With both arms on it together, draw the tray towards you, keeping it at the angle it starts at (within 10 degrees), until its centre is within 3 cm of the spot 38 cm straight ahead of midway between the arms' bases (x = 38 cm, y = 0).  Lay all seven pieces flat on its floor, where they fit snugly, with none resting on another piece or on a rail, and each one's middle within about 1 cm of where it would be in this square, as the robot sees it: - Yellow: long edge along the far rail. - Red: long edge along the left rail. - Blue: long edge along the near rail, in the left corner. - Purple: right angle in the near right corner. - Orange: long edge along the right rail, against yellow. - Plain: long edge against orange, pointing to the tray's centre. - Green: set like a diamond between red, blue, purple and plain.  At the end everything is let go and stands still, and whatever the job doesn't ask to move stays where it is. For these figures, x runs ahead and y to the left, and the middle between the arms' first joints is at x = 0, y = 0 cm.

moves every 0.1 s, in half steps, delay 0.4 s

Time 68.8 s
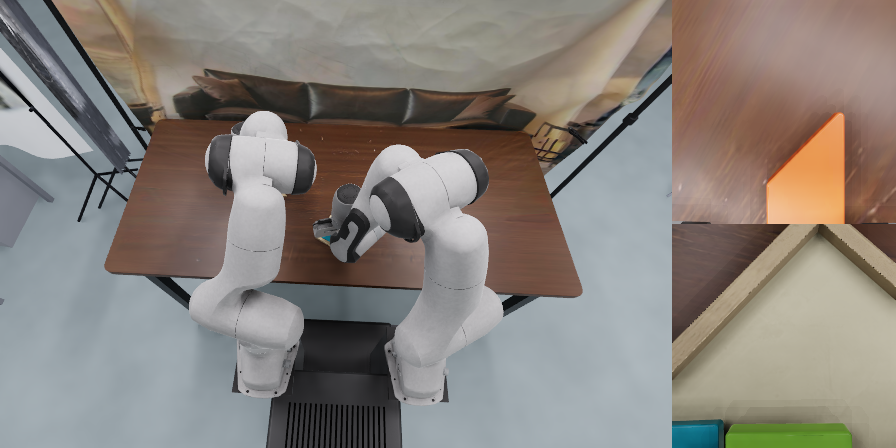C561 R514778392498600509597500523047e546633340 L437777443500600500453500588056e468647364

R496498503 L492518516
R496498503 L492518516
R497498501 L493518514
L494514511
L499508506
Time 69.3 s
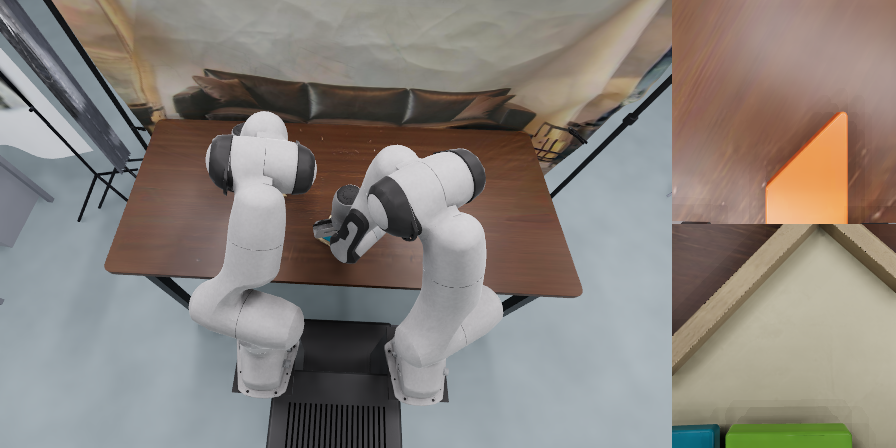C561 R514779392498600509597500523047e545633341 L437778443500600500453500588056e468648365

hold
L503496499
L502492496
L502494496
L502494496
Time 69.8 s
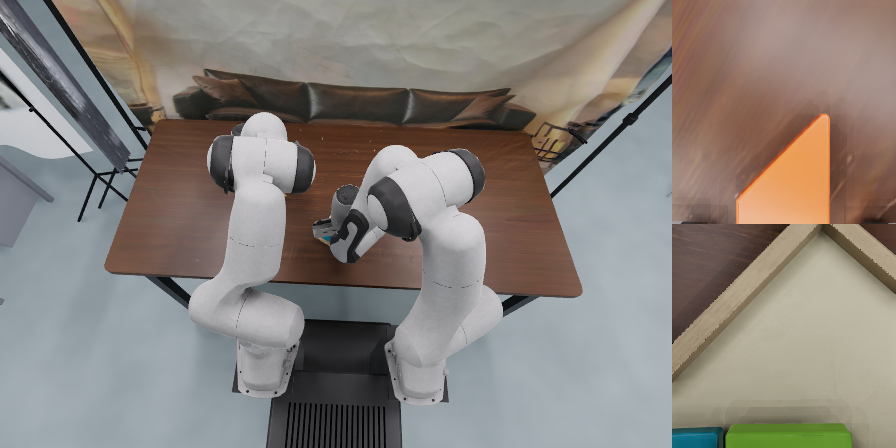C561 R514779392497600510597500523047e545633341 L436781445500600500453500588056e467650367

L502494496
L502494496
L502494496
L502494496
L502494496
L502494496
L500496496
L500498496
L498500495
L498500495
L498500495
L498500495
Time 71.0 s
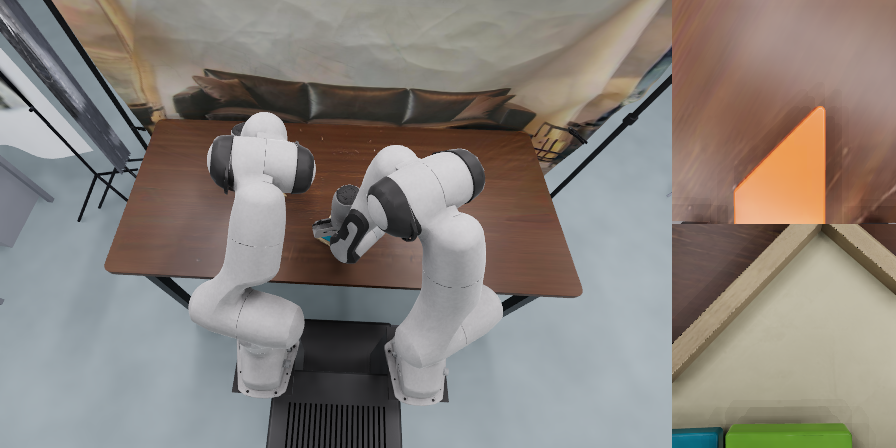C561 R514779392497600510597500523047e545633341 L437780446501600500453500588056e467650367

hold
hold
hold
hold
hold
hold
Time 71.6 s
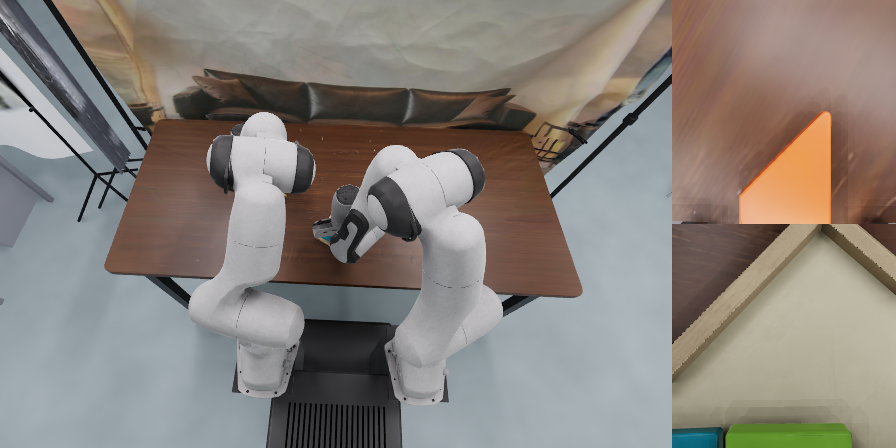C561 R514779392497600510597500523047e545633341 L436781445501600500453501588056e467650366

hold
R499500497
R497502496 L500502500
R497502494 L500504500
R496504491 L500504500
R496504491 L499506502
R497504492 L501506503
R499504493 L501506503
R501504494 L501508503
R501504494 L501508503
R499504493 L499508502
R498502495 L501506503
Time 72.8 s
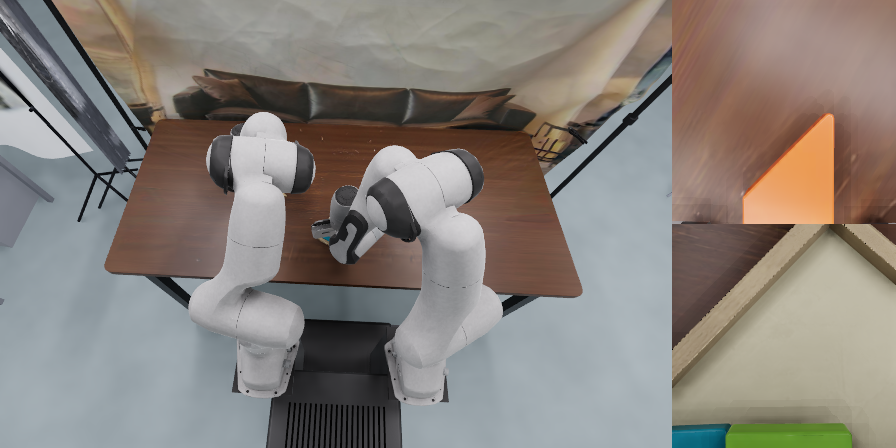C561 R513779392497599510597500523047e544633340 L436780445501600500453501588056e467650366

R497500496 L501506503
R499500497 L501506503
R499500497 L501506503
L498506504
R497500496 L498504504
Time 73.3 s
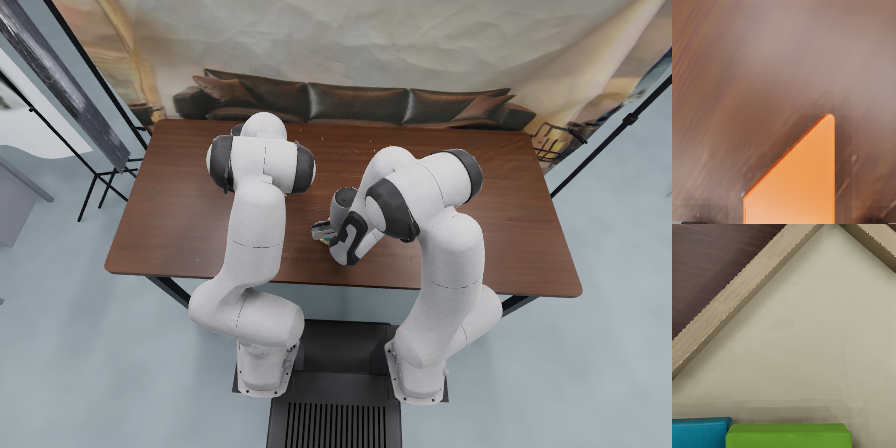C561 R513779391497600510597500523047e544634340 L436781444500600500453500588056e467650366

L500500504
R497500496 L500500504
L500498504
L500498504
L500498504
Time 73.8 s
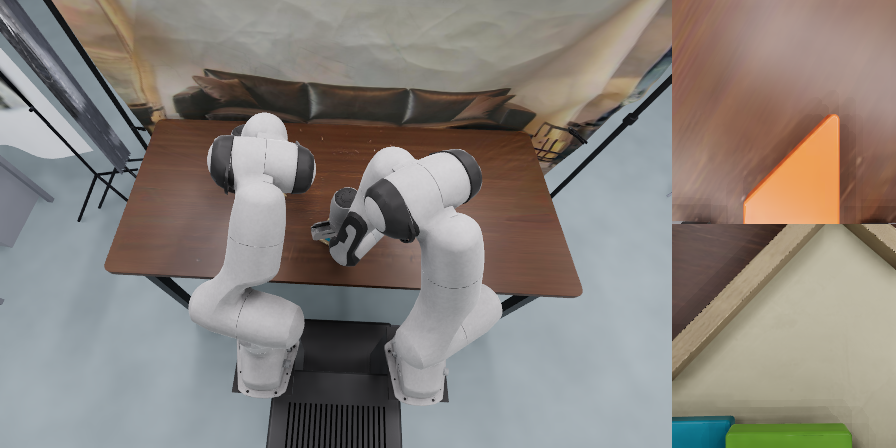C561 R512779390497599510597500523047e543634340 L436782444500600500453500588056e467650367

hold
hold
hold
hold
hold
hold
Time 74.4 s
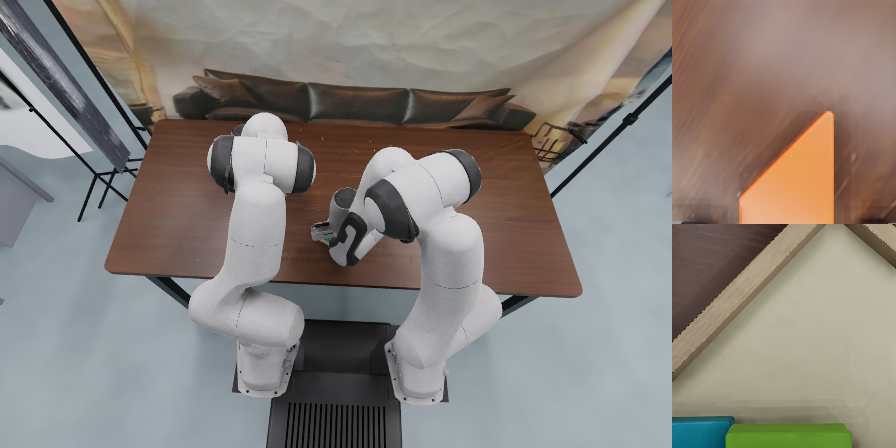C561 R512779390497599510597500523047e543634340 L436781445500600500453500588056e467650367

hold
R500500500500500500514 L500500500499500502495
R500500500500500500508 L500500500500500500495
R500500500502500501505 L500500500500500500495
L500500500500500500495
L500500500500500500495
L500500500500500500495
L500500500500500500495
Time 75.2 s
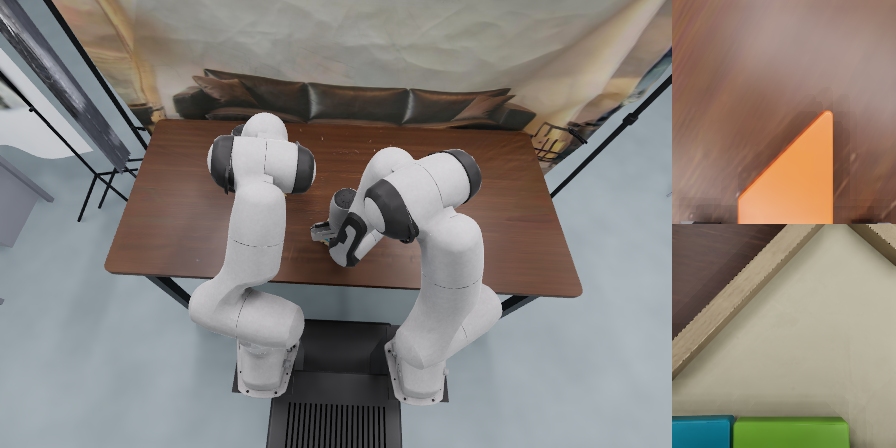C561 R512779390497599510597500523052e543634340 L436781445500600500453500588044e467650367

L500500500500500500495
L500500500500500500495
L500500500500500500495
L500500500500500500495
L500500500500500500508
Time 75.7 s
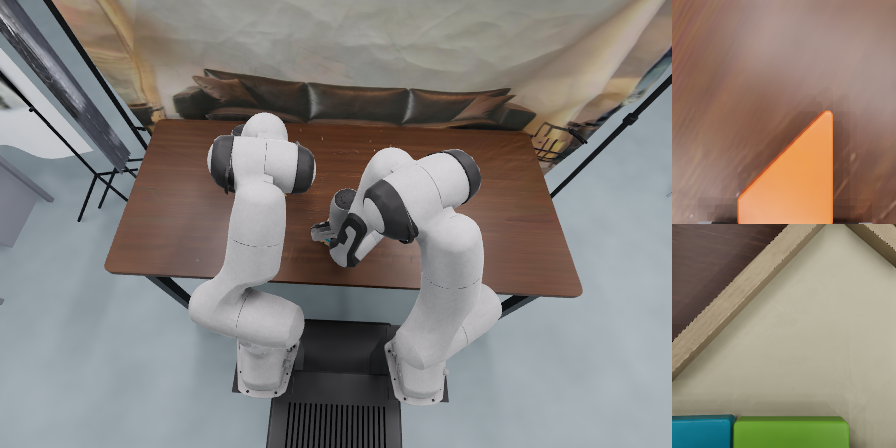C561 R512779390497599510597501523054e543634340 L436781445500600500453500588035e467650367

hold
hold
hold
R500496500
R500492500 L500498500
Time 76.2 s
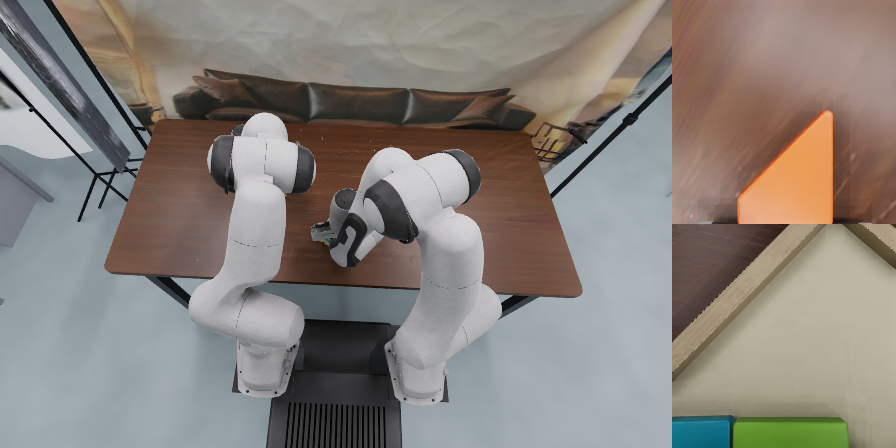C561 R512779390497599510597501523054e544633340 L436781445500600500453500588034e467650367

R502472501 L500494500
R502452501498498499500 L500490500
R513426509 L500480500
R524402515496494498500 L498472499
R550394530496490498500 L505458494
R569396541496488498500 L511446488499496502500
R594420554495486497500 L533434476497494501500
R606444560493484496500 L551426463497488501500
R619468574492482498500 L579424440497484501500
